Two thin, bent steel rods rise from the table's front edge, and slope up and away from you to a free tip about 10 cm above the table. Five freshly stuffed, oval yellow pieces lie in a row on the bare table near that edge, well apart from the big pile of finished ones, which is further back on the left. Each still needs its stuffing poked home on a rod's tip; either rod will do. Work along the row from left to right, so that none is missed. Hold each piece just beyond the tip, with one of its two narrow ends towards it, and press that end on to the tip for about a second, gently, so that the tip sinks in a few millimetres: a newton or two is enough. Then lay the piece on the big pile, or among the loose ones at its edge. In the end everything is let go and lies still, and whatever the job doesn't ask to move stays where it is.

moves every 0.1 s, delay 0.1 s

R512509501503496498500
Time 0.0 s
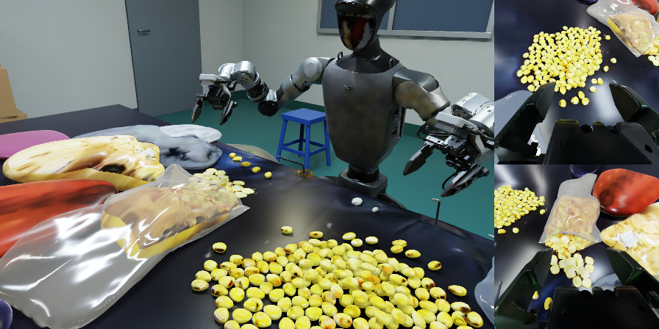C523 R468565481472559424408506539082e512561530 L578570397424558470460495592082e623568438

R524519503505492497500
R525518501505491497500
R527517500504489498500
R530518500505488497500e512500517
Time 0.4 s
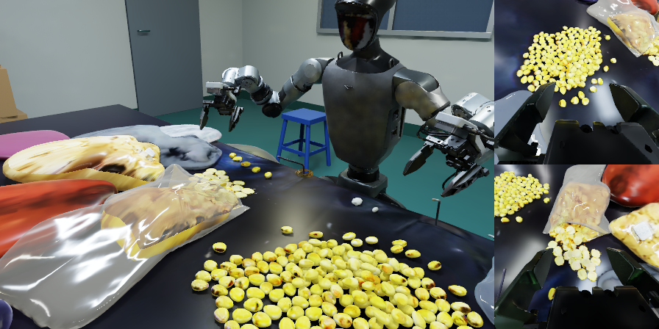C523 R476572483480564426406508532082e515562534 L578570397424558470460495592082e623568438

R535522501506487497500e515499520
R525513498504490498500
R525513498503490498500
R528518501505489497500
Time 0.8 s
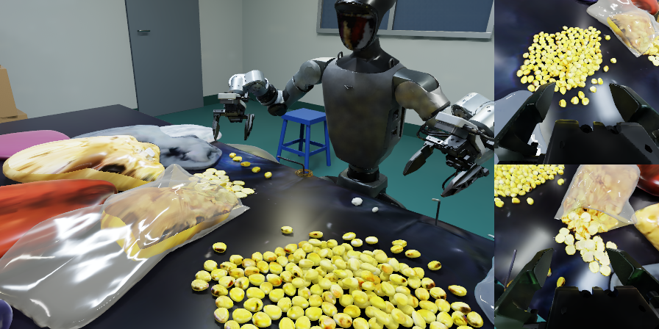C523 R485579484491570429403510521082e520563539 L578570397424558470460495592082e623568438

R532522502506488496500
R524515500504490498500
R520513500503492498500e506496509
R519512500503493498500e506495510
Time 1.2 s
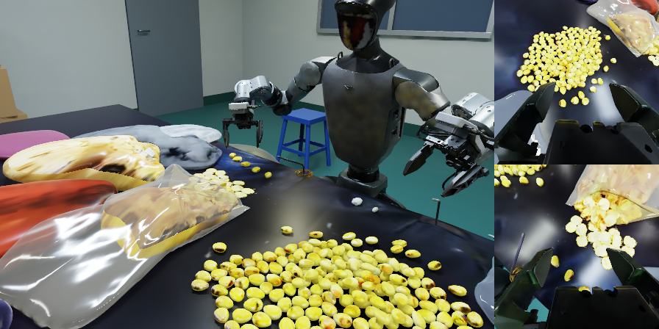C523 R494585486501575433401512511082e523563542 L578570397424558470460495592082e623568438

R519511500503493497500
R515508499502494498500
R512507501502495499500
R510506501501496499500
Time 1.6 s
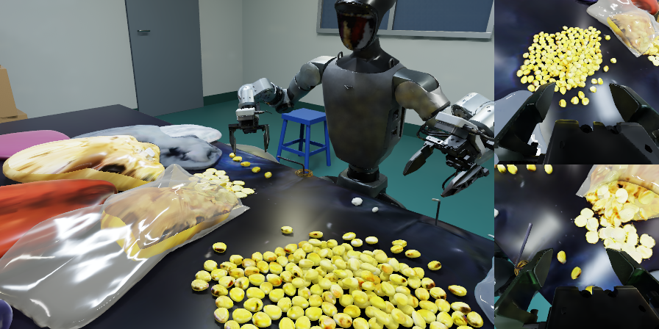C523 R499589486508577436401515505082e524562544 L578570397424558470460495592082e623568438

R509505501501496500500
R508505500501497500500
R508505500501497499500
R508505500501497499500
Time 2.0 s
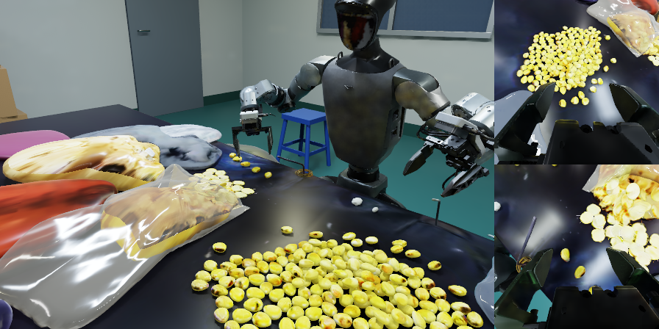C523 R502591486511578438401515502082e525562544 L578570397424558470460495592082e623568438

R505504501
R503502500
hold
hold
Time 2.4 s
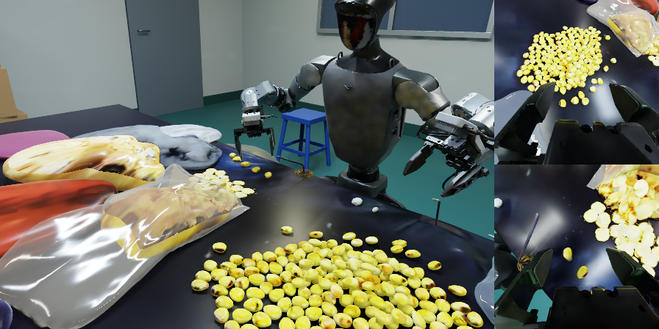C523 R503592486513578439401516500082e526562545 L578570397424558470460495592082e623568438

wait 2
R508509502504497503489
R516519503507494507489
R521527503509492509483
R521528502509491510488
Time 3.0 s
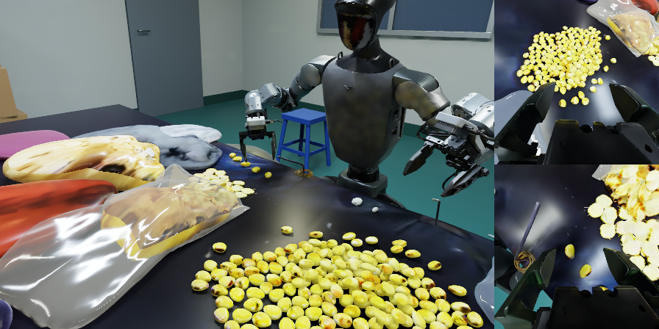C523 R507597488510583445401510496067e527562546 L578570397424558470460495592082e623568438

R516526501508492508483
R512523500506493506488
R506519500504496503483
R503517501502498501489
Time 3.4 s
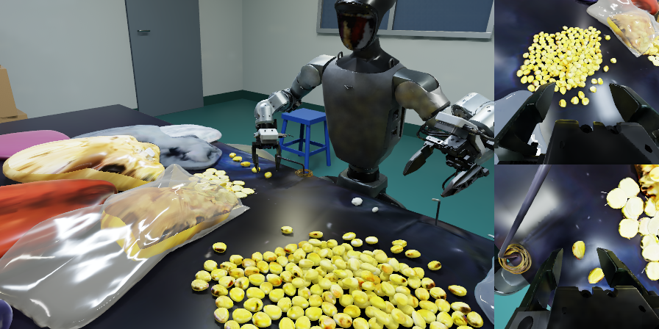C523 R512605488507587452401502489046e529563546 L578570397424558470460495592082e623568438

R501510501501499500466
R501505501500500500471
R501502501500500500483
hold
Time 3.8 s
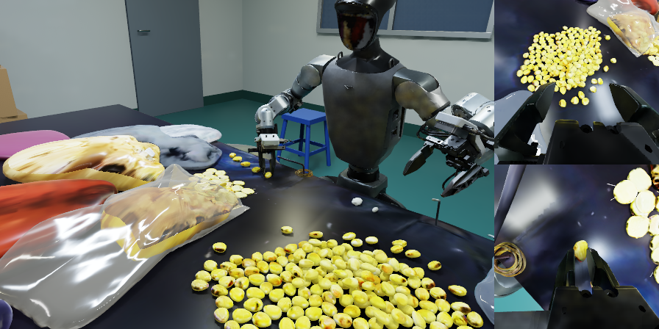C523 R512608488507588452401502488015e530563546 L578570397424558470460495592082e623568438

hold
hold
R501493501500495501507
R501485500500490503500
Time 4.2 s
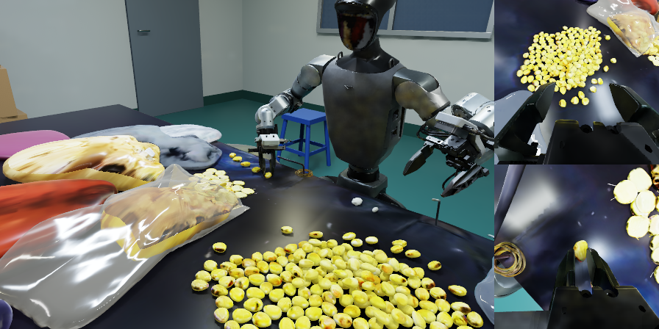C523 R512608488507588453401501487015e529562547 L578570397424558470460495592082e623568438

R500481499499484505500
R501483496497480506500
R500485495497478506500
R500486495497478506500
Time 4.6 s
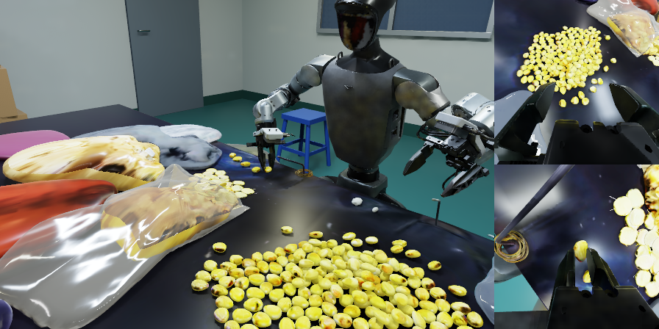C523 R512603488510588453405495470015e527558548 L578570397424558470460495592082e623568438

R499487494497478507500
R499487493497478507500
R498488493497478507500
R497488493498478507500
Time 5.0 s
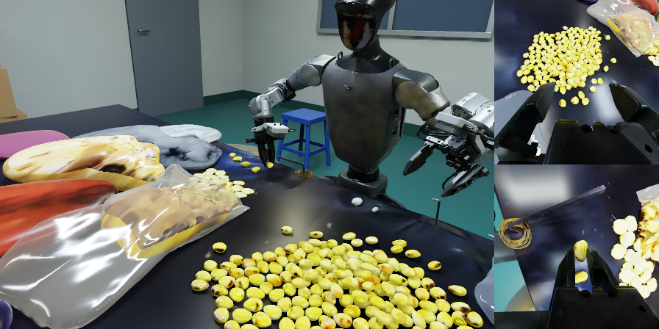C523 R512598486517587455419487443015e523554549 L578570397424558470460495592082e623568438

R497489492498478507500
R497489492498478507500
R498491492498478507500
R498492493498478507500
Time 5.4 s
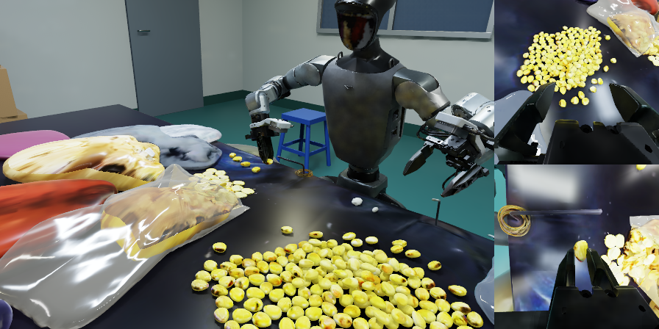C523 R511594483522588457438478425015e519552546 L578570397424558470460495592082e623568438

R498492492498478507500
R498492492499478507500
R497492492499478507500
R497493493499478507500
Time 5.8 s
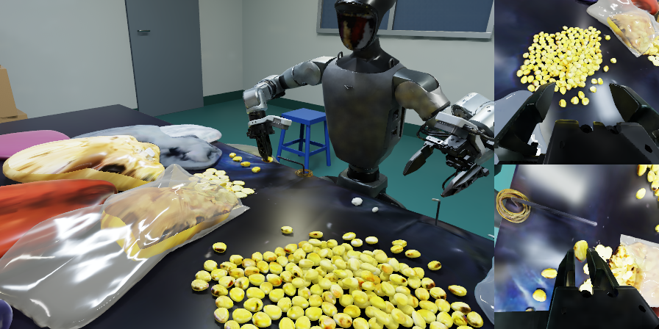C523 R511591479525589461463472412015e515550543 L578570397424558470460495592082e623568438

R497494493499478506500e485490488
R497493493499478507500e485488487
R498493493499479506500
R499493492498479505500
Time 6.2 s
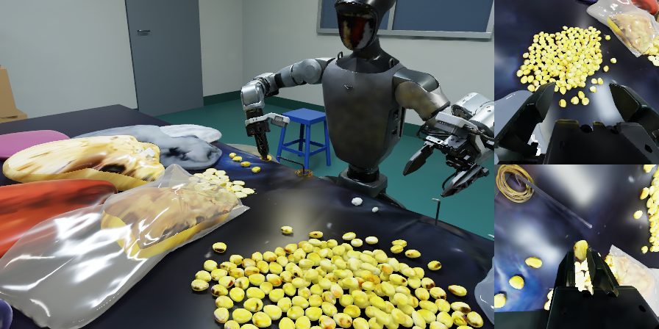C523 R510589477527590466491468406015e510548538 L578570397424558470460495592082e623568438

R497493492498479505500
R497493492498478506500
R497492491498479506500e487489483
R497492492498479507500e487486482
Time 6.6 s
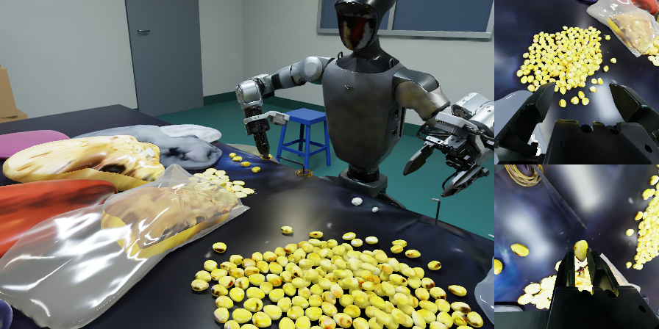C523 R510587473528592471519465408015e506548532 L578570397424558470460495592082e623568438

R498493493499479506500
R500493492499479505500
R499492490498479505500
R498491490498479506500e491489479
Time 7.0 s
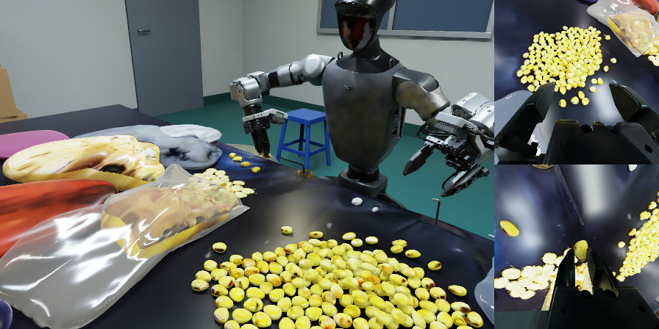C523 R509585470527594477545467417015e503545525 L578570397424558470460495592082e623568438

R499491490498479506500e491485480
R500492492498479506500
R505498496499480505500
R506498497498481505500
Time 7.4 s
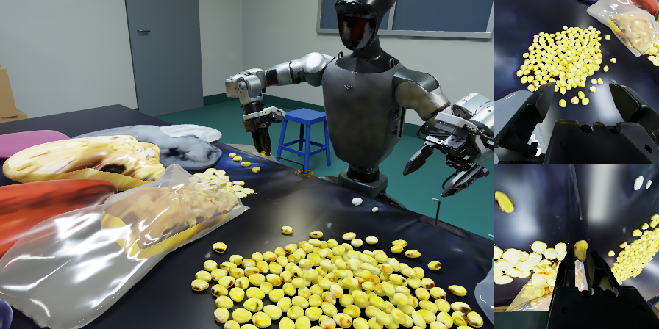C523 R510583468526595483567470433015e501542518 L578570397424558470460495592082e623568438

R504498498498486504500
R503498499498493503500e498489499
R503498501498498501500e499488504
R504499503
